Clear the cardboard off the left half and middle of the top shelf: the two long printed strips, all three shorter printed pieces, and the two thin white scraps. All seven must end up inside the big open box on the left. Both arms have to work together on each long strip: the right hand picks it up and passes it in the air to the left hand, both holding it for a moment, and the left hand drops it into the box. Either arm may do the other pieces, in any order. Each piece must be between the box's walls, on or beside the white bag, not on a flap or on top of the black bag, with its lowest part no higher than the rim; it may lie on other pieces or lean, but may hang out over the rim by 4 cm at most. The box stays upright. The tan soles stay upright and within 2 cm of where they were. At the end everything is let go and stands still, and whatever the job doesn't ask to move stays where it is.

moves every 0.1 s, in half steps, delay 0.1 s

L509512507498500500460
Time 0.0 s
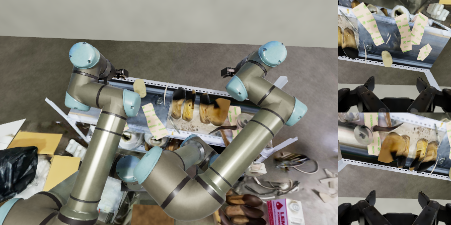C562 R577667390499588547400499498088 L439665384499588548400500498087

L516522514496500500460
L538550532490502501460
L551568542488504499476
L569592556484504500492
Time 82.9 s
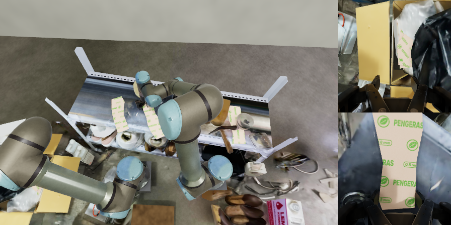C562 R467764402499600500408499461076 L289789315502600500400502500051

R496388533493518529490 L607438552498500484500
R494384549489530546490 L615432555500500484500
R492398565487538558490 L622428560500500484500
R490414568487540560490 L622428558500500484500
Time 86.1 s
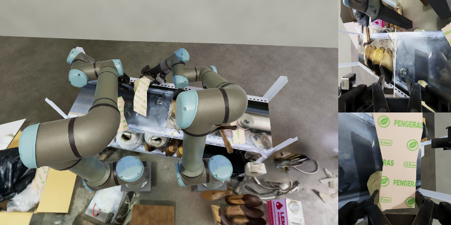C562 R463726427429571504430429511076 L450710401571571497429571502049

hold
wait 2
L510510499
L520520500
L540538499
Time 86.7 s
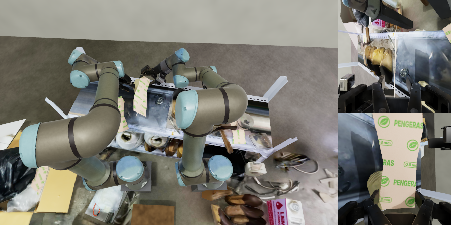C562 R463726427429571504430429511076 L451711401571571497429571501049

L550548498
L546544498
L532530500
L514514500
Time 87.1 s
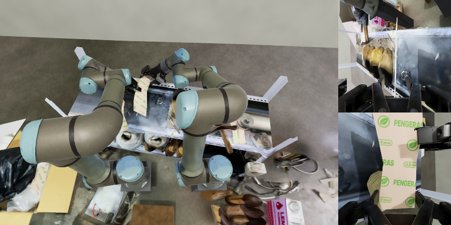C562 R463726427429571504430429511076 L459719401571571497429571502049

L506506499
hold
hold
L502502500500500500460
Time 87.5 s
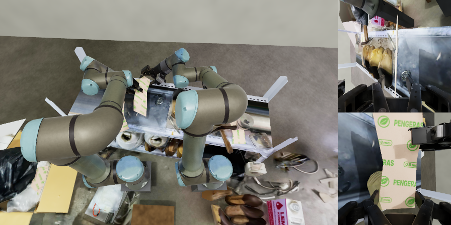C562 R463726427429571504430429511076 L459719401571571497429571502049

L502502500500500500460
L500502500500500500460
L500500502500500500469
L500500502500500500486
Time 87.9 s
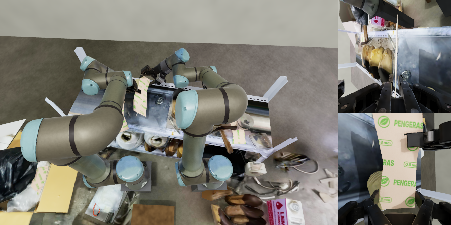C562 R463726427429571503430429511076 L459719401571571497429571502007

L500500502500500500493
hold
hold
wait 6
R498500500500500500514
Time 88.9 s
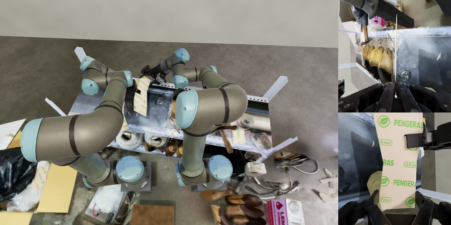C562 R463726427429571504430429511076 L459719401571571497429571501002

R498500500500500500512
R510488499500500500512
R520476500
R552456500501498490500 L488488499
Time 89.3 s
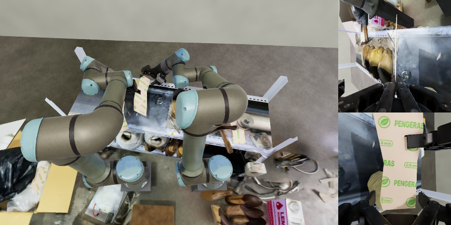C562 R466724427430571503429430512088 L459719401571571497429571502002

R572446499501498478500 L476474501
R587458500502494453500 L439458491500500502497
R580482498502494435500 L411450483501500506497
R570502498501492425500 L386480453502500514497
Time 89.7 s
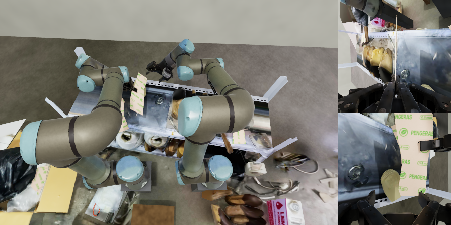C562 R479719427450586501414450509088 L450713400570571497429570501002

R564504496501492425500 L379514432500500520497
R552506498501492437500 L377544412501500524497
R544506499500494448500 L379548412501498524497
R528504501500496466500 L380552410501498526497
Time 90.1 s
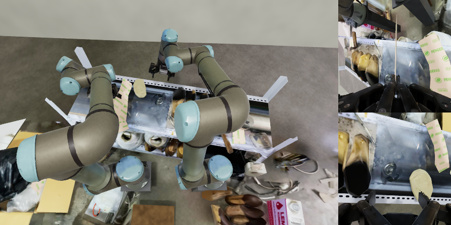C562 R490720426489599500401489505088 L428718386559580497420559502002

R518502502501498476500 L381552412501498526497
R495504489501496490500 L381554412499500526497
R477508477502496496500 L381554412499500524497
R443516446500490500500 L381554412499500526497
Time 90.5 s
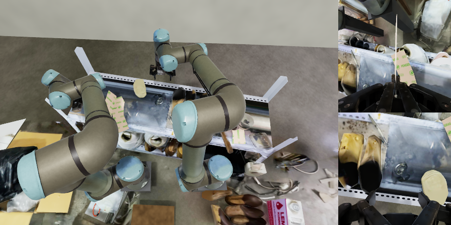C562 R491722424500600500400500503088 L406728370545589498411545501002

R423522427502486500500 L379556412501498526497
R400530403500482500500 L379558416501498526497
R393534396502480500500 L379560418501498524497
R388534391500480500500 L380562420499500524497
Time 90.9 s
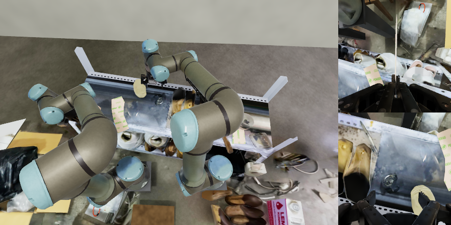C562 R475727409500600500400500493088 L384738355530595499405530501002

R388534391502480502500 L378564420499500524497
R388534391500480502500 L378566422499500524497
R386538391500480500500 L380568424501500524497
R386538389500480500500 L378570426501500526497
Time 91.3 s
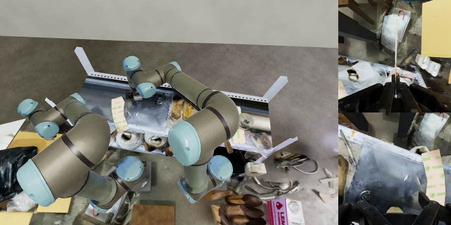C562 R454734388500600500402500480088 L361750341514599499401514501002

R388538391500480500500 L379570428501498526497
R395550398500482502500 L379570430499498524497
R400566403500482500500 L381572430499498524497
R432584436502488500500 L379572430499500524497
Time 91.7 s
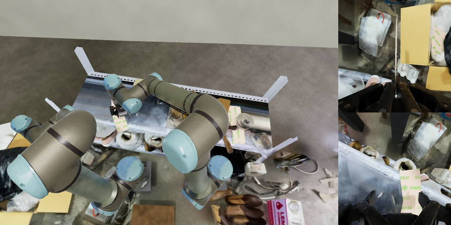C562 R435743369500600500405500469088 L339763329498600499400498500002

R461594460500492500500 L379572430499500526497
R489576489 L377570430499500524497
R493554493 L379570430501498524497
R498522498 L377570430501498524497
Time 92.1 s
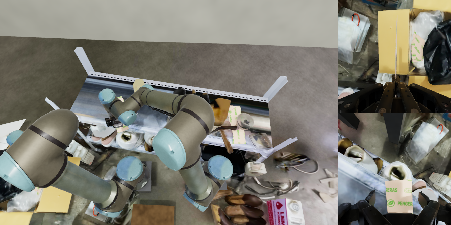C562 R430757365500600500406500465088 L316776316482598499402482499002

R498510498 L379572430501498526497
L379574430499500524497
L381576432499500524497
L390590441498500520497
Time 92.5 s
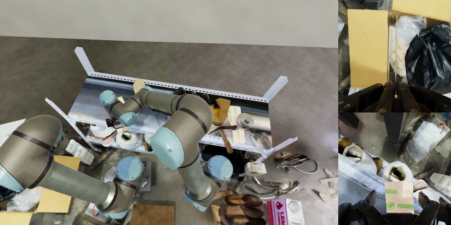C562 R430758365500600500406500465088 L293789304466594500406466499002

L401606449500498518497
L421624465499500510497
L437634477
L459626491
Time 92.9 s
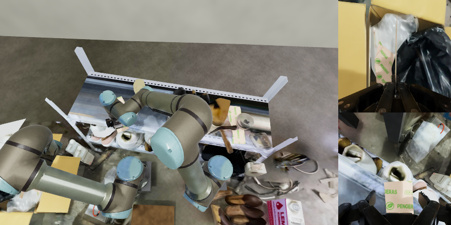C562 R430758364500600500406500465088 L277810297458591499409458499002

L469610494
L481578496
L485556496
L496526497
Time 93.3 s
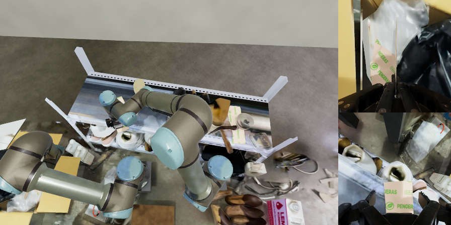C562 R430758364500600500406500465088 L272826297459591499409459499002

L500510498
L502500498
hold
hold
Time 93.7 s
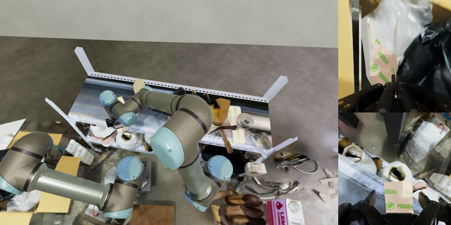C562 R430758364500600500406500465088 L272828297459591499409459499002

R498514496 L500500498500498502539
R495528495500502500500 L500500498500498502539
R497548492 L508486499500500500538
R499556494 L516474500500500498524
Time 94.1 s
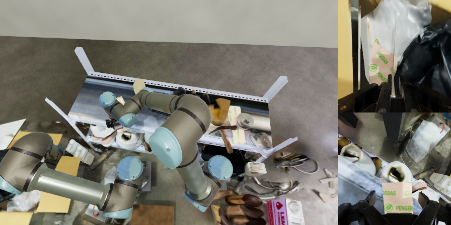C562 R429762364499600500406500466088 L272827296458591499409458498030

R502548496 L532434500500500500511
R502532498 L540408501
R502514500 L550374500500502496500
R502506500 L551362502501502490500
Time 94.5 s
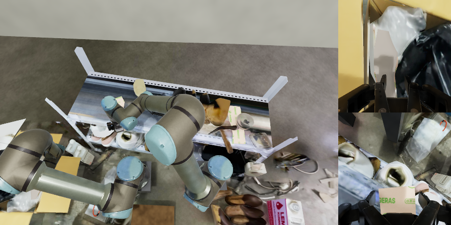C562 R429769364500600500406500466088 L279813296459591499409459498041

L540352501500502470500
L528352501501500456500
L512368497500500448500
L508388497500500452500
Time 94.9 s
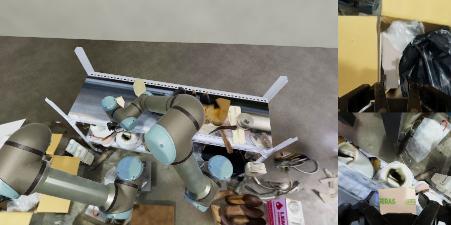C562 R429769364500600500406500466088 L285786296482598499402482499041

L502426498500500464500
L500446498501500476500
L500476498501500490500
L500490498
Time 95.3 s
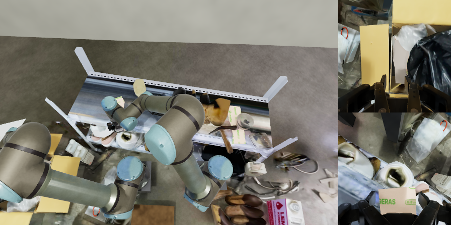C562 R429769363500600500406500466088 L285775296501600500400501499041

hold
hold
hold
R500502500
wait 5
R500502500
R500504500
hold
hold
